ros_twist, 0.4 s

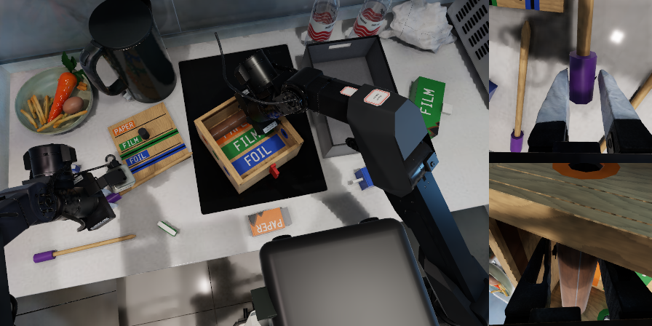R 479 -41 70, 35 29 -89, -84 -32 -44, 30. L 355 298 64, 18 -12 -98, -94 -32 -14, 19. Camera 162 40 743, 29 -7 -96, -24 -97 0

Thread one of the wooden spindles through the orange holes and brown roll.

right_twist: {linear: {x: 0.001, y: 0.001, z: 0.005}, angular: {x: 0.00, y: 0.00, z: 0.00}}
right_gripper: {position: 0.000}
left_twist: {linear: {x: 0.006, y: -0.037, z: 0.004}, angular: {x: 0.00, y: -0.01, z: 0.03}}
left_gripper: {position: 0.000}
